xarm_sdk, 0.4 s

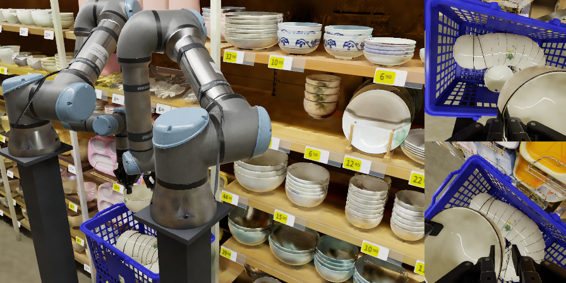R 348 128 -260, 2 30 -95, 62 -75 -22, 27. L 301 239 -260, -18 -18 -97, 13 -98 16, 4. Camera -569 -807 485, 75 55 -38, 59 -80 0
right.set_servo_cartesian([348.1, 127.6, -259.5, -167.0, -11.4, 36.8])
right.set_gripper_position(259)
left.set_servo_cartesian([301.3, 239.3, -260.5, 170.9, 11.3, 5.8])
left.set_gripper_position(41)

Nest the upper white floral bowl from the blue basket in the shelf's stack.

right.set_servo_cartesian([347.9, 114.6, -217.3, -166.9, -11.4, 36.7])
right.set_gripper_position(655)
left.set_servo_cartesian([301.7, 240.3, -259.3, 171.0, 11.2, 5.8])
left.set_gripper_position(2)
